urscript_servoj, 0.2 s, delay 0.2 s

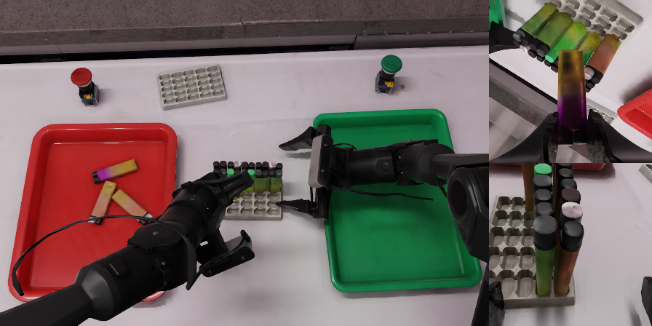R joints 3 125 -58 -93 -56 26, 374 -91 27, 19 83 -52, 98 -15 12, 100. L joints -52 90 -52 55 25 60, 309 27 152, 67 -25 -70, -19 85 -49, 22. Camera -2 0 871, 43 -2 -90, -6 -100 0
servoj([0.0491, 2.1798, -1.0209, -1.6189, -0.9699, 0.4622]) # right
rq_move(1) # right
servoj([-0.9135, 1.5782, -0.9107, 0.9674, 0.4435, 1.0444]) # left
rq_move(200) # left

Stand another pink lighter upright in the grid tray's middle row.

servoj([0.0477, 2.1831, -1.0201, -1.6359, -0.9538, 0.4671]) # right
rq_move(0) # right
servoj([-1.0274, 1.7233, -1.1082, 0.9589, 0.7203, 1.3428]) # left
rq_move(227) # left
